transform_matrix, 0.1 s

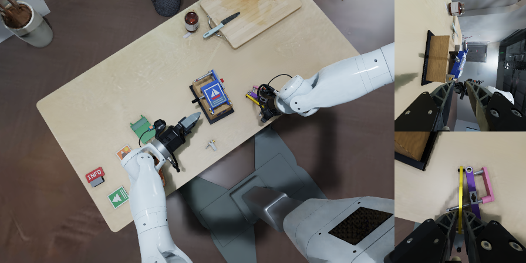R 361 -140 29, 16 1 -99, 31 -95 5, 6. L 457 109 126, 21 -96 -18, 7 -17 98, 22. Camera 304 207 903, 14 -9 -99, -52 -85 0
right matrix: 0.936 0.314 0.158 0.361 0.317 -0.948 0.005 -0.140 0.152 0.045 -0.987 0.029; gripper: 0.006
left matrix: 0.974 0.074 0.214 0.457 0.224 -0.166 -0.960 0.109 -0.036 0.983 -0.178 0.126; gripper: 0.022

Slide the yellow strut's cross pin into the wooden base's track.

right matrix: 0.936 0.315 0.159 0.361 0.318 -0.948 0.004 -0.140 0.152 0.047 -0.987 0.039; gripper: 0.000
left matrix: 0.974 0.074 0.215 0.457 0.224 -0.166 -0.960 0.109 -0.035 0.983 -0.178 0.126; gripper: 0.023
